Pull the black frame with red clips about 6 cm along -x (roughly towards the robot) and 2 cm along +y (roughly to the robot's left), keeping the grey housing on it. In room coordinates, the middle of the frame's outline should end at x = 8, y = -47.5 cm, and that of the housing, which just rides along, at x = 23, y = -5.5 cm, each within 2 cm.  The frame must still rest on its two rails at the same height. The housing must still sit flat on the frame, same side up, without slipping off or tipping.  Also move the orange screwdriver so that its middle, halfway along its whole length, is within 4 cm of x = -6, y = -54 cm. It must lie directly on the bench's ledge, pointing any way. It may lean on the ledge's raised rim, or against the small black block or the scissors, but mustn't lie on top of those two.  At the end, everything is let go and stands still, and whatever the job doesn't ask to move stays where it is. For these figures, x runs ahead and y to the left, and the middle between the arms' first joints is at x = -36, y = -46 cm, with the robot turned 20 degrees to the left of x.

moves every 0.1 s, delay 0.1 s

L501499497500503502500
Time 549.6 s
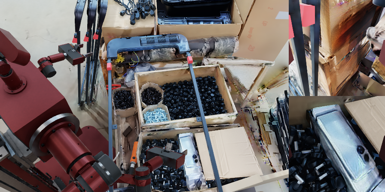C556 R540787364557562554582461458092e426773326 L411786532569536563567498426092e303782435

R500496502 L502497495499506504500
R500496502 L503494490498510507500
R500498501 L505492486498514510500
L506489482498519512500
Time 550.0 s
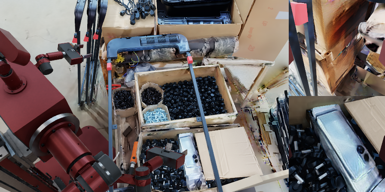C556 R540787364557562554582461458092e426773326 L411785528572543554560501420092e297780446

L506488479497522514500
L505487479497523515500
L505486479497522515500
L506486478497522515500
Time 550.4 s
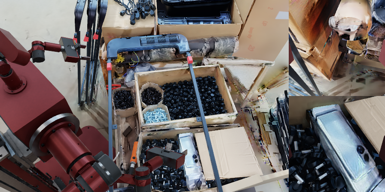C556 R540787364557562554582461458092e426773326 L414780518575560528531505405092e290771479

L506486478498523514500e513452583
L508485476498524513500e519451574
L509485474498524512500
L513483471499524510500
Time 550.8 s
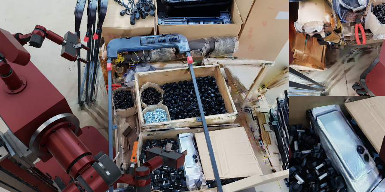C556 R540787364557562554582461458092e426773326 L417774506567575499496503400092e297754511

L515483469499525509500
L518482465498525507478
L520481463498525505478
L523482459498526503492
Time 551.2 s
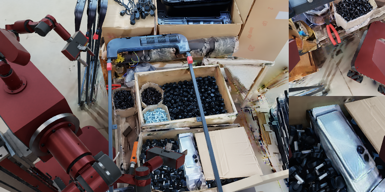C556 R540787364557562554582461458092e426773326 L425767489550582472455497411073e319741527

L526482457498526501500
L528482453498526499500
L529482451498526498500
L530482451498526498500
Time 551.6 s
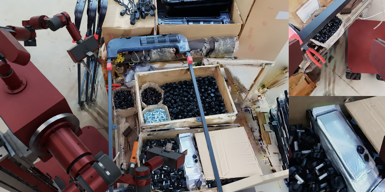C556 R540787365557562554582461458092e426773326 L436761469536580452424495435071e344738528

L531482450497526497500
L531482450497525497500e568500473
L531482449497525497500e569500465
L527484455497523497500
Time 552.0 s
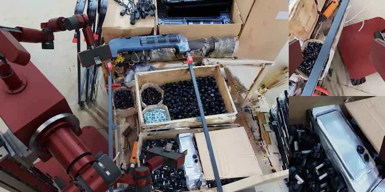C556 R540787365557562554582461458092e426773326 L449754447518577438405497469071e370736519

L523486462498519498500
L516490474499513499500
L510494484499509499500e523500479
L505497494499504500500e511505486
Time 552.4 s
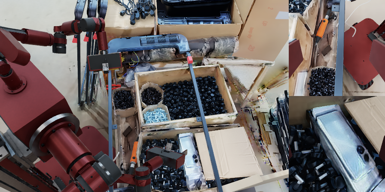C556 R540787365557562554582461458092e426773326 L456750435506575434400499490071e387733510

hold
L499500502
L499500502
L500501503
L500501502
